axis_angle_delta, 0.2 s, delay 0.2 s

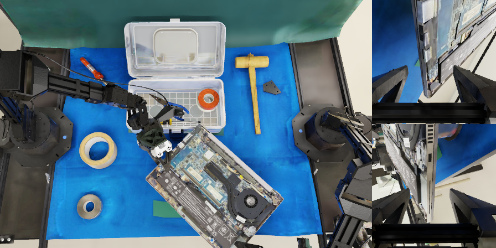R -346 -154 91, 58 67 -46, -29 -35 -89, 52. L -110 65 95, -70 -34 -63, -46 -46 76, 56. Camera -299 6 1001, 33 -1 -94, -2 -100 1

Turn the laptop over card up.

right position: 1.3 -3.5 3.7; rotation: -0.69 0.35 0.63 10.1; gripper: 5.3
left position: 1.4 2.0 3.2; rotation: -0.50 0.40 0.77 4.4; gripper: 5.7
